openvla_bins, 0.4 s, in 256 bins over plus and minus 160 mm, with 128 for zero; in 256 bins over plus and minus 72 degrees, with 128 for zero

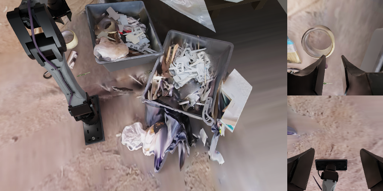R 151 393 350, 47 22 86, 20 92 -35, 87. L -356 -347 836, -13 -4 99, 90 -43 10, 29. Camera 772, -3 -36 -93

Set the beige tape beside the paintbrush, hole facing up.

128 128 128 128 128 128 255 131 133 106 127 128 128 87
